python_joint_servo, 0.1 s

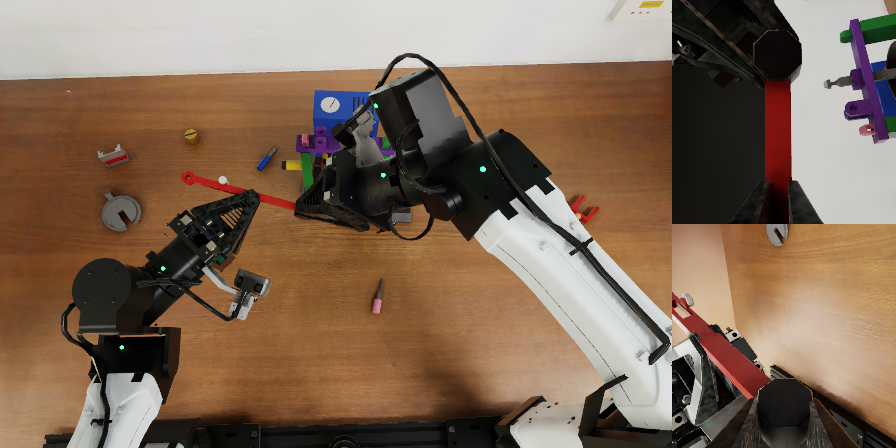R joints 31 92 92 -52 -39 49, 291 52 294, 7 78 -63, -4 -62 -78, 23. L joints -1 57 23 41 46 97, 302 127 295, 69 -72 9, 20 7 -98, 12. Camera 70 30 787, 37 -2 -93, -3 -100 1
right.servo_j([0.535, 1.603, 1.611, -0.914, -0.673, 0.860])
right.gripper.move(0.023)
left.servo_j([-0.016, 1.003, 0.408, 0.708, 0.803, 1.690])
left.gripper.move(0.012)

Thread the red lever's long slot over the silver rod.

right.servo_j([0.534, 1.600, 1.611, -0.919, -0.668, 0.863])
right.gripper.move(0.000)
left.servo_j([-0.016, 1.003, 0.410, 0.714, 0.804, 1.689])
left.gripper.move(0.023)
